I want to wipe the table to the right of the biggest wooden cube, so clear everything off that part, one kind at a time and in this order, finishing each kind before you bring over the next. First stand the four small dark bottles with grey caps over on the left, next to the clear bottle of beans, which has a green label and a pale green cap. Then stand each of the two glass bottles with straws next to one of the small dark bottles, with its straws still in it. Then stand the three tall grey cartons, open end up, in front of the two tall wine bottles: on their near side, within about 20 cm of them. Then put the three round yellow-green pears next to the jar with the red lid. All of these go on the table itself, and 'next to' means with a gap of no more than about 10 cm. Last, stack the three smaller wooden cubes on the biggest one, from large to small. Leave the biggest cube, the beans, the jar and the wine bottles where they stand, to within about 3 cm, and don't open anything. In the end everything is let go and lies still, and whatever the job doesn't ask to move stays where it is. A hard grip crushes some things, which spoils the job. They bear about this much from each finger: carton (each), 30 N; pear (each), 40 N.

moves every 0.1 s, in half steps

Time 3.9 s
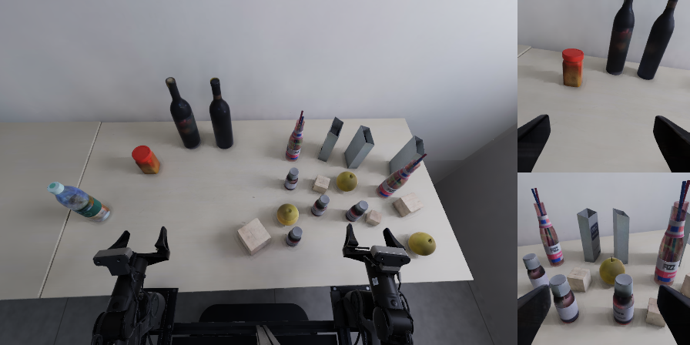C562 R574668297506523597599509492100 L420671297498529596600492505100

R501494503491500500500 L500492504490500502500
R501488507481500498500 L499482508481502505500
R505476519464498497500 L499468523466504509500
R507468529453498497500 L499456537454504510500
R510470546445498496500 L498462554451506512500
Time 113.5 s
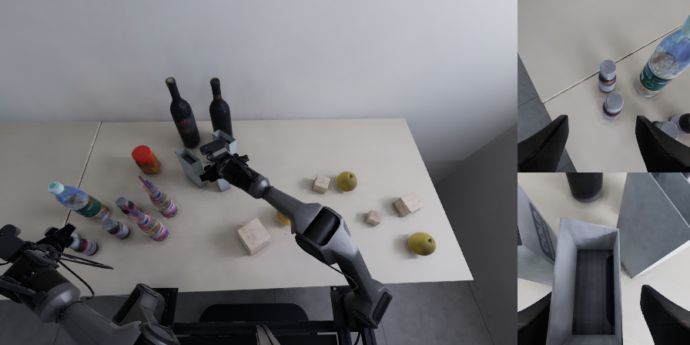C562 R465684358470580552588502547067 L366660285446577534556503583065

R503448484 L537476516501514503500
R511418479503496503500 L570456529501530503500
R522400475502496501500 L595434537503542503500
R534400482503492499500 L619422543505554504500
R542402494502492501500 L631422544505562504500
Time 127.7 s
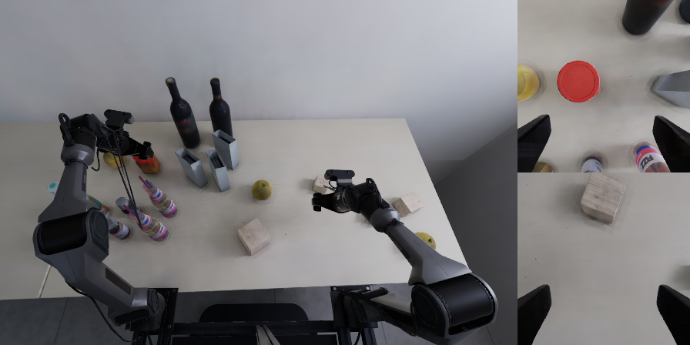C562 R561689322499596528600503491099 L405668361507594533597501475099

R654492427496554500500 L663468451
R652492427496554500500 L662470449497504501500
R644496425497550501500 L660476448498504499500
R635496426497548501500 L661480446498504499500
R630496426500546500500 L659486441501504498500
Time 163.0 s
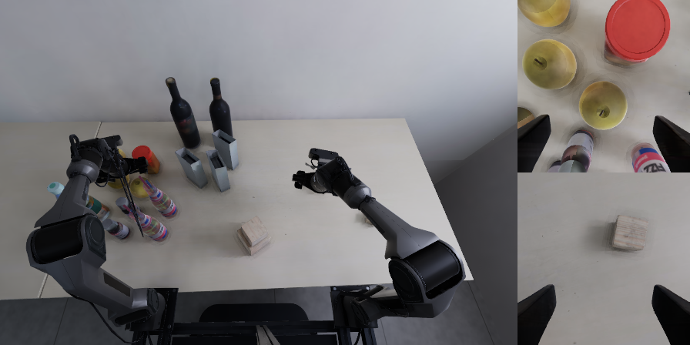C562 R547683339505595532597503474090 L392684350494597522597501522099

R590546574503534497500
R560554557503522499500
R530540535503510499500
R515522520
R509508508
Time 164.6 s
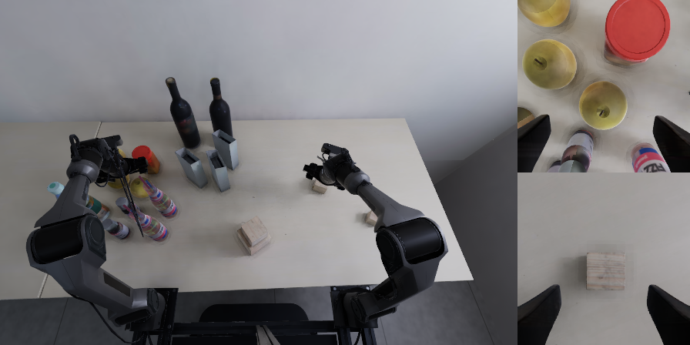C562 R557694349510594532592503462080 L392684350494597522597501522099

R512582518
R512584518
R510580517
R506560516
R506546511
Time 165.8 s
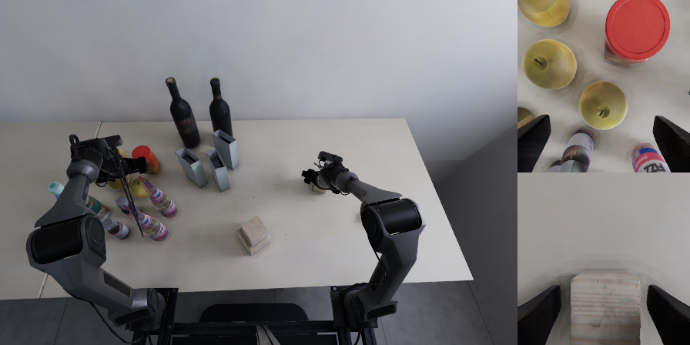C562 R560712354510594532592503461080 L392684350494597522597501522099

hold
hold
hold
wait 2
R500500500500502500460
R500500500500502500460
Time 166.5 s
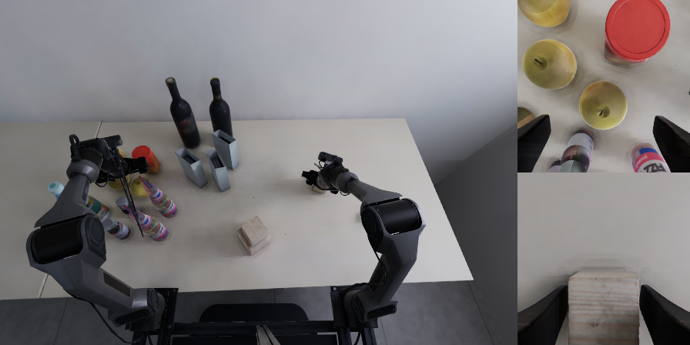C562 R560712353511594532592503460057 L392684350494597522597501522099

R500500500500500500460
R500500500500500500460
R500500500500500500460
R500500500500500500460
R496480498
R495462498500498500490
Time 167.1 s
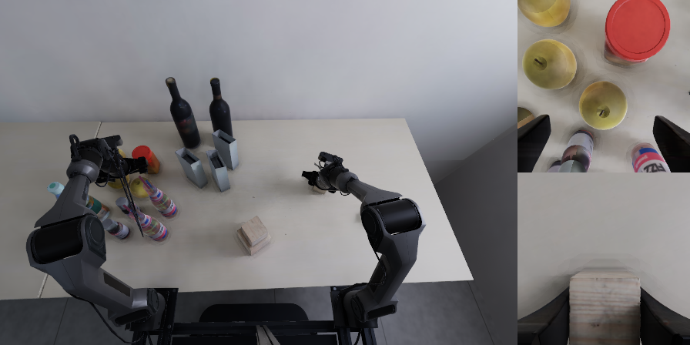C562 R560712353511594532592503460049 L392684350494597522597501522099

R479436484500492500490
R463416475500486500490
R426410455500472500490
R402416435499462502490
R387420420497454501490
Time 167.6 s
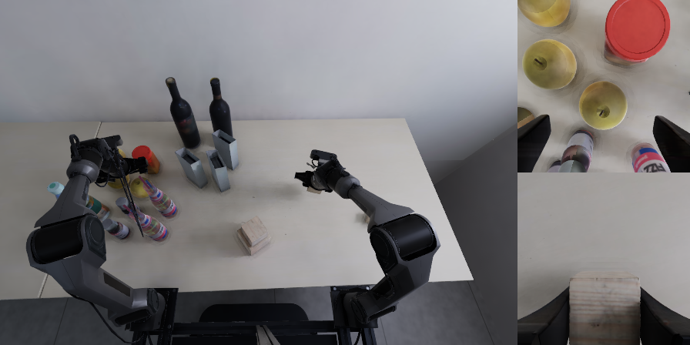C562 R548697345506594533597502476049 L392684350494597522597501522099

R382424409497452501490
R382424405497452501490
R382424405497450501490
R383428403497450501490
R381428402499448502490
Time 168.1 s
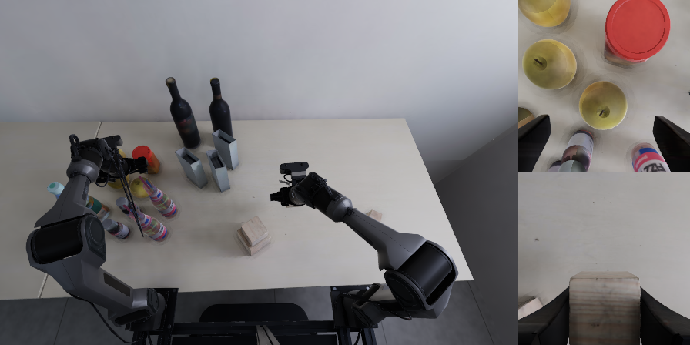C562 R523684326495595531599502511049 L392684350494597522597501522099

R379428402501446503490
R377430401503444503490
R385438408503448503490
R393446414503452503490
R416470433501462503490
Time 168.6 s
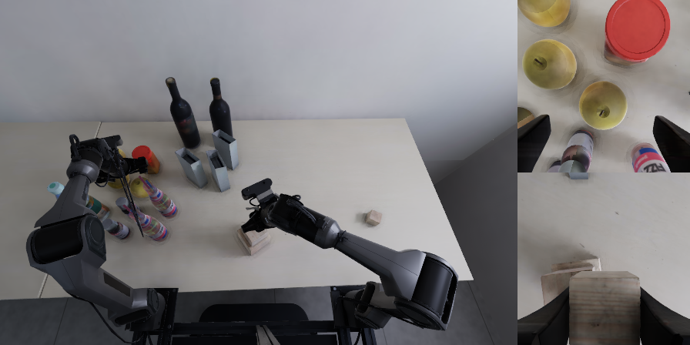C562 R499673307483594529588502547049 L392684350494597522597501522099

R437496449501472503490
R462518468499482502490
R475530483497490501490
R486530492497494501490
R491526496
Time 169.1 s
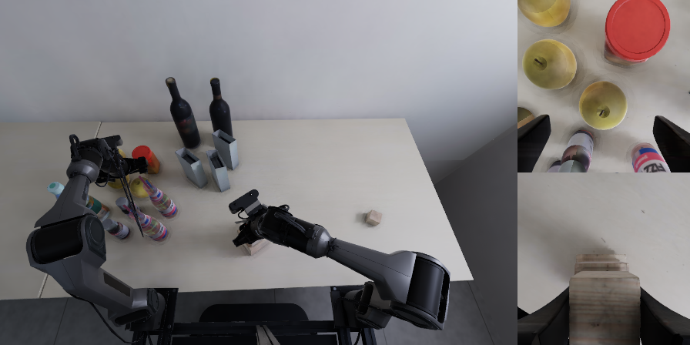C562 R494677302480594527583502555049 L392684350494597522597501522099

R493514497
R493506497
R495506496
R495506496
R497506497
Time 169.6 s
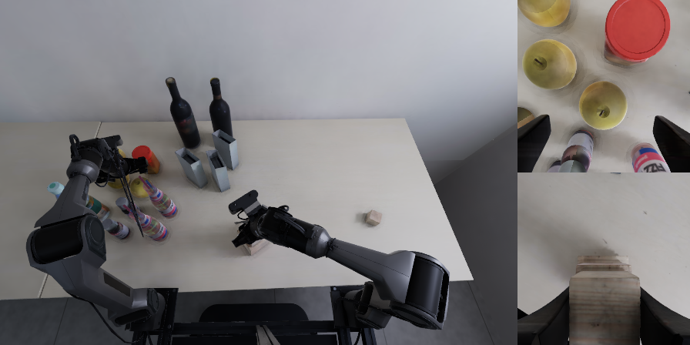C562 R493677302479594527583502556049 L392684350494597522597501522099

R497504497
R499504497
R499504497
R500504500
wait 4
R500502500500500500531
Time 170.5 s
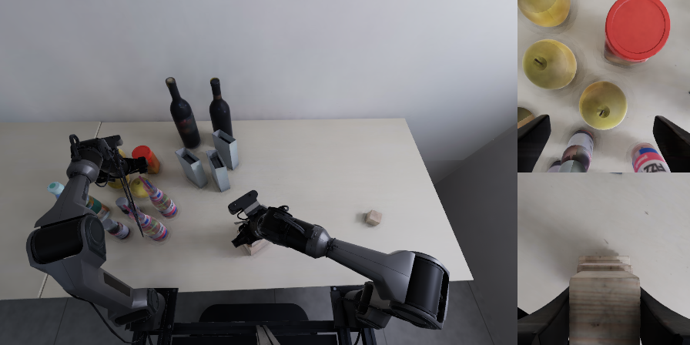C562 R493677301479594527583503556051 L392684350494597522597501522099

R500502500500500500531
R500502500500500500525
R499492502502500501506
R498486504
R498486504
R498488504
R503468497505500504500
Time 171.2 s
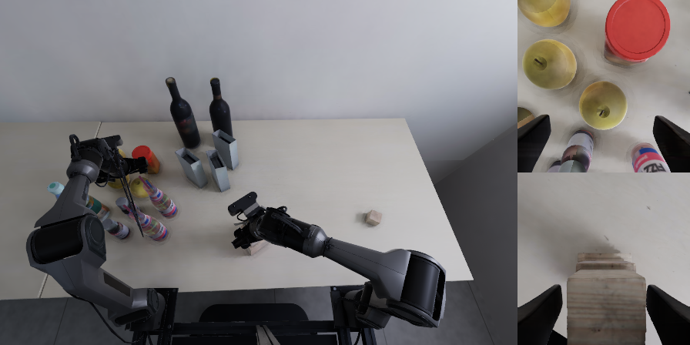C562 R493679301480595525583503556078 L392684350494597522597501522099

R508450492505502504500
R522424485507508505500
R534408482505512502500
R558420486504522500500
R573438493503528499500
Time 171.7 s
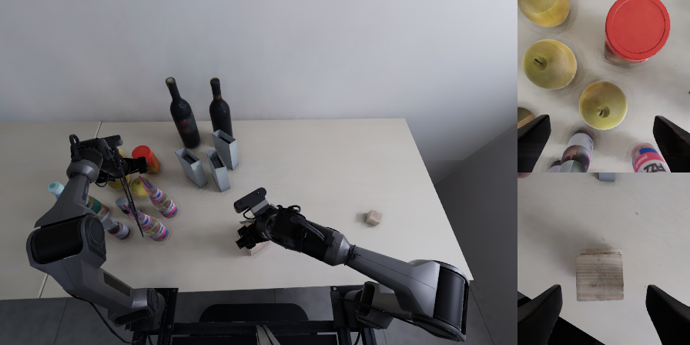C562 R497664298478593530586504552078 L392684350494597522597501522099

R603474504499536497500
R628498512497542497500
R653526519496546494500
R663540521494546493500
R667544523495546496500
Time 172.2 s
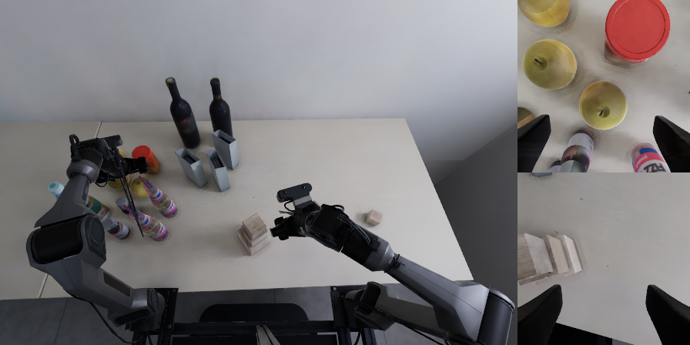C562 R524665301489594533597503525078 L392684350494597522597501522099

R663544525497546497500
R653544523498542499500
R645544522497540501500
R636542518499538502500
R631540516502536501500
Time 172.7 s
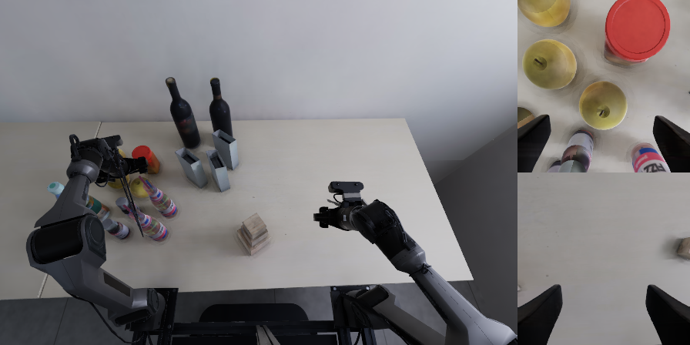C562 R556673307500594533600502494078 L392684350494597522597501522099

R627540514502534501500
R625542513502534501500
R628542512504534500500
R631544514504536500500
R629552515504534500500
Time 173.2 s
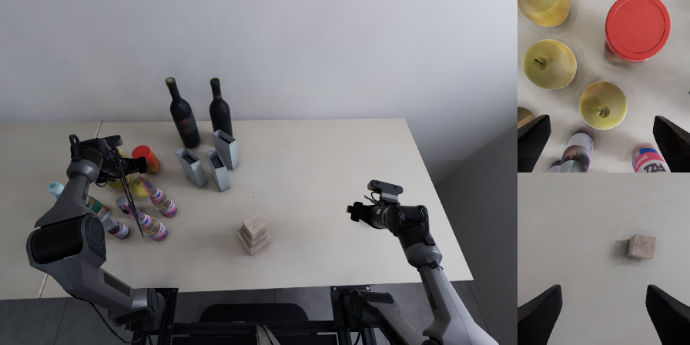C562 R584680310510593535595502468078 L392684350494597522597501522099

R626558516504534500500
R594564515503524499500
R565568515502516501500
R533548510502508501500
R514528504
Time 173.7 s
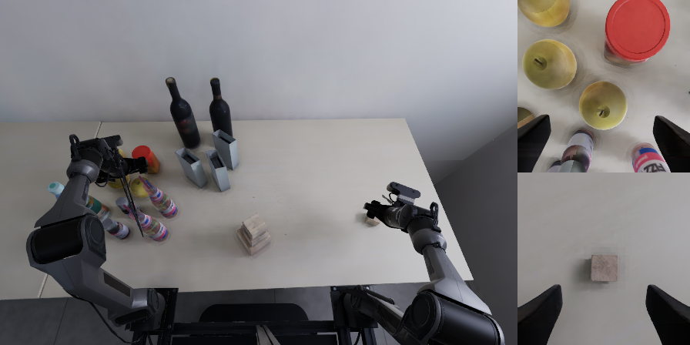C562 R600690314515592536590502456078 L392684350494597522597501522099

R503514499
R502510496
R500510496
R500512496
R500510496
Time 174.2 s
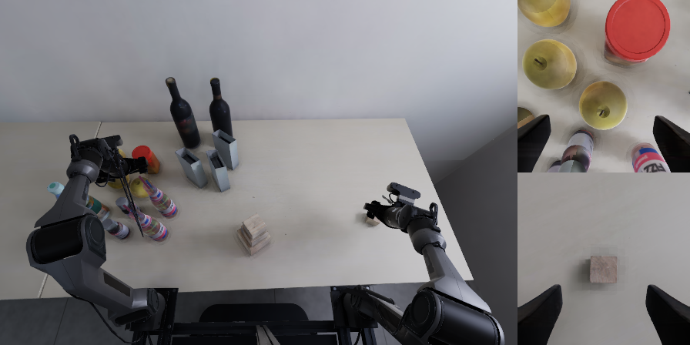C562 R600691314515592536590502456078 L392684350494597522597501522099

R499506497
hold
hold
hold
R502520505500500500490
R504540511500502500490
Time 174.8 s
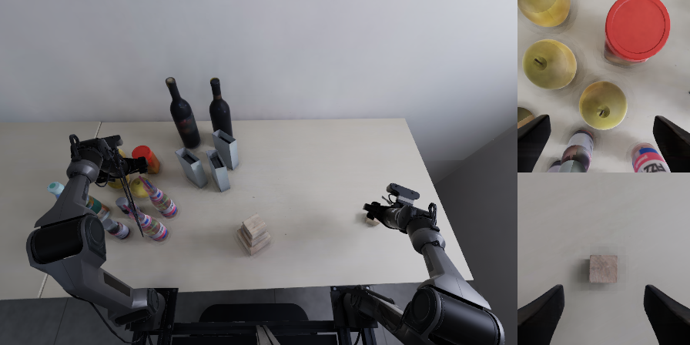C562 R600694314515592535589503455072 L392684350494597522597501522099

R509564519500502500494
R511578524
R513578525
R515572526
R512554523
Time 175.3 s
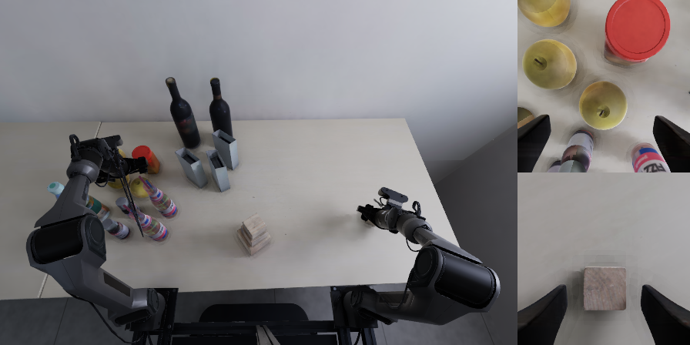C562 R602709318515593534589503454069 L392684350494597522597501522099

R510540517
R507520509
R505508504
hold
hold
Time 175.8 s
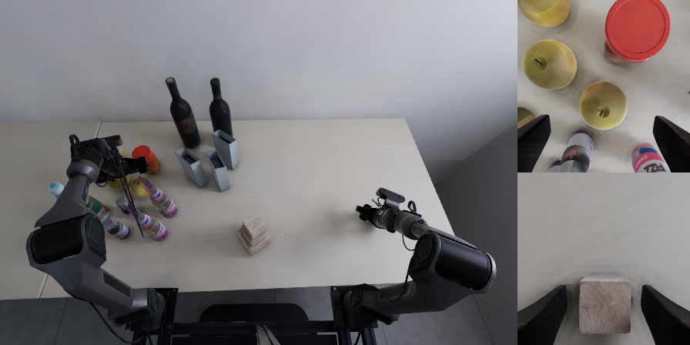C562 R603713319515592535589503454069 L392684350494597522597501522099

hold
R500500500500500500460
R500500500500500500460
R500500500500500500460
R500500500500500500463
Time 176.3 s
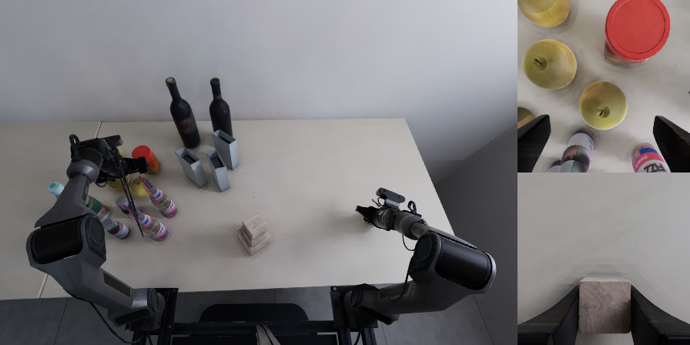C562 R603713319515592535589503454038 L392684350494597522597501522099

R500500500500500500463
R500500500500500500463
R498482499
R494464499
R470438498498492499490
R448418499498486499490
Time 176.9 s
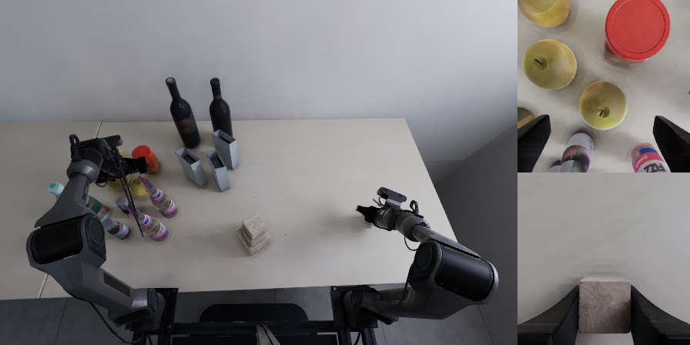C562 R601708318515593534589502455038 L392684350494597522597501522099

R408412497500474500490
R379416493499466502490
R360422487498462504490
R352426484497462503490
R350422483499462502490
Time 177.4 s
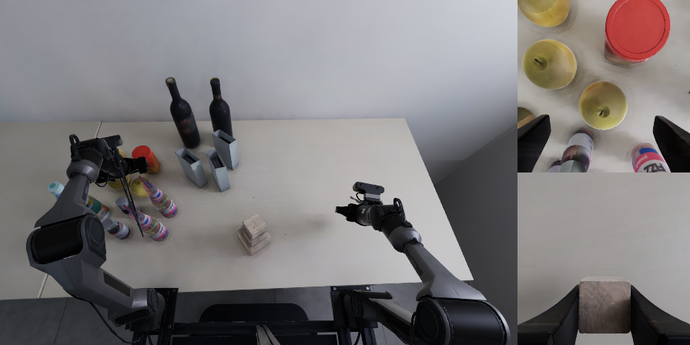C562 R575693316505593536598502480038 L392684350494597522597501522099

R351420485499462502490
R355418483502460501490
R354420480502460501490
R354420475504458500490
R355422472506458501490
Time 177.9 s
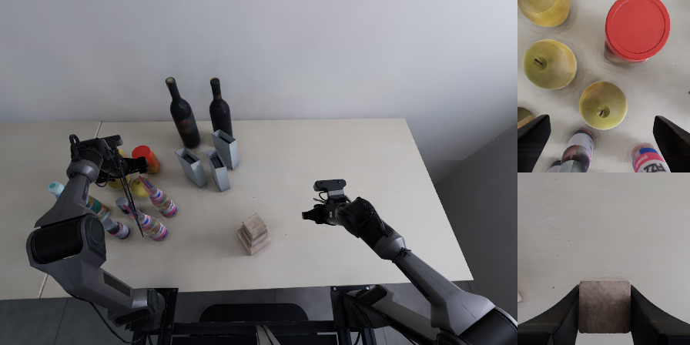C562 R544679313493593536599503510038 L392684350494597522597501522099

R356424470506460501490
R355428467504460500490
R355434467504460500490
R355436467504460500490
R360442470506462501490
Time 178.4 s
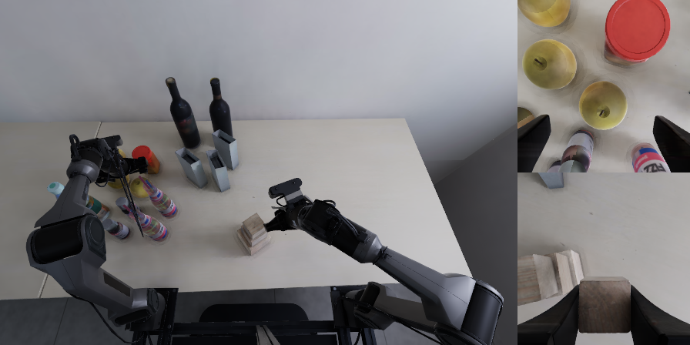C562 R513666306481591536592503539038 L392684350494597522597501522099

R369446471505462502490
R395472476502470501490
R418494477499476497490
R449516482495484496490
R470524485493490495490
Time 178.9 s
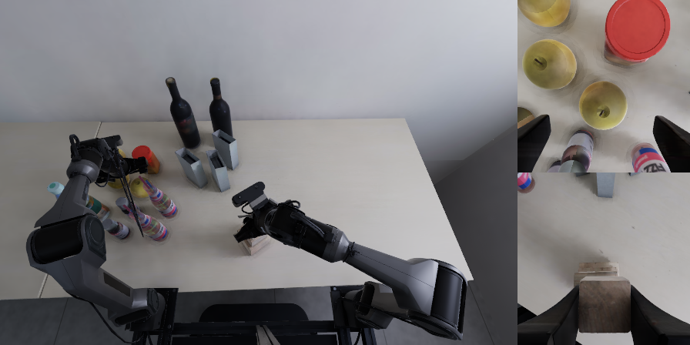C562 R494664302476591533584502554038 L392684350494597522597501522099

R483520488493494497490
R488514493495494498490
R490508493496496498490
R492508494
R492508494
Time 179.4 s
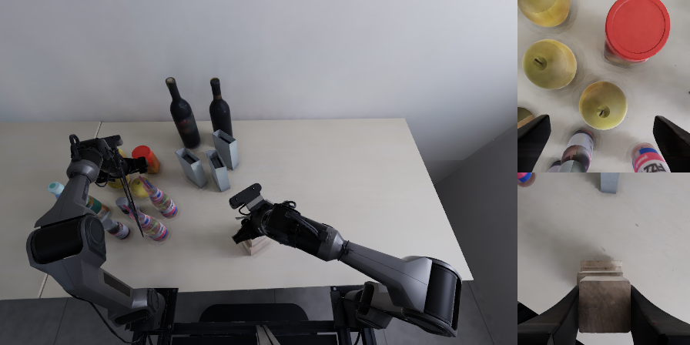C562 R493665302477592532583502555038 L392684350494597522597501522099

R494508493
R494508493
R494508493
R493506495
R495506496
R498506495
R502506496
R502506496
R502506496498498499531
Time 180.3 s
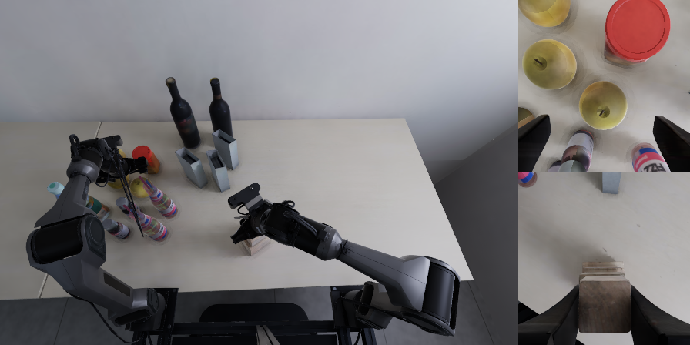C562 R493665302476592531583503556039 L392684350494597522597501522099

R502506496498498499531
R502506496498500499527
R502494501502500501508
R500486504
R500486504
R500488504
R503468499507500505500
